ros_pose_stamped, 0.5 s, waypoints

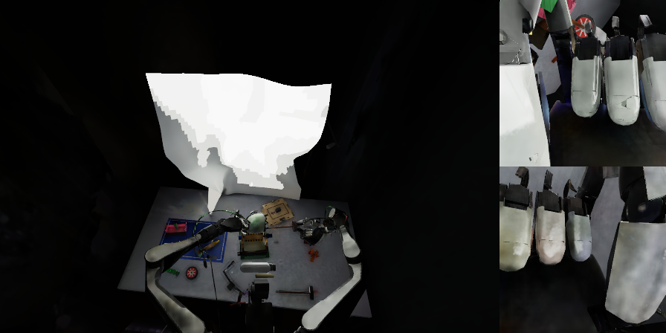R 476 -266 73, 74 51 -43, 50 -1 86, 18, tips 44 94 68, 46 49 74, 26 76 6, 41 75 -7, 54 72 -21. L 482 -17 135, 8 -3 -100, 5 -100 4, 11, tips 46 -89 65, 44 -51 67, 25 -71 7, 30 -78 -18, 50 -69 -22. Camera -42 23 1209, 64 -3 -77, -3 -100 1
right_pose: {position: {x: 0.4760, y: -0.2658, z: 0.0727}, orientation: {x: 0.500, y: 0.680, z: 0.506, w: 0.175}}
right_gripper: {position: 0.0181}
right_thumb: {thumb_x: 0.0439, thumb_y: 0.0941, thumb_z: 0.0679}
right_index: {index_x: 0.0464, index_y: 0.0494, index_z: 0.0739}
right_middle: {middle_x: 0.0260, middle_y: 0.0757, middle_z: 0.0065}
right_ring: {ring_x: 0.0407, ring_y: 0.0746, ring_z: -0.0075}
right_little: {little_x: 0.0543, little_y: 0.0722, little_z: -0.0213}
left_pose: {position: {x: 0.4820, y: -0.0174, z: 0.1349}, orientation: {x: 0.999, y: 0.025, z: 0.039, w: 0.018}}
left_gripper: {position: 0.0111}
left_thumb: {thumb_x: 0.0455, thumb_y: -0.0893, thumb_z: 0.0655}
left_index: {index_x: 0.0443, index_y: -0.0513, index_z: 0.0670}
left_middle: {middle_x: 0.0254, middle_y: -0.0711, middle_z: 0.0066}
left_ring: {ring_x: 0.0299, ring_y: -0.0778, ring_z: -0.0176}
left_little: {little_x: 0.0504, little_y: -0.0689, little_z: -0.0217}

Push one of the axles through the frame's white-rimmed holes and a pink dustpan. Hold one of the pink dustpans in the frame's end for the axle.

right_pose: {position: {x: 0.4761, y: -0.2659, z: 0.0727}, orientation: {x: 0.500, y: 0.680, z: 0.507, w: 0.175}}
right_gripper: {position: 0.0000}
right_thumb: {thumb_x: 0.0440, thumb_y: 0.0942, thumb_z: 0.0678}
left_pose: {position: {x: 0.4738, y: -0.0205, z: 0.1116}, orientation: {x: 0.999, y: 0.023, z: 0.043, w: 0.003}}
left_gripper: {position: 0.0000}
left_index: {index_x: 0.0443, index_y: -0.0512, index_z: 0.0671}
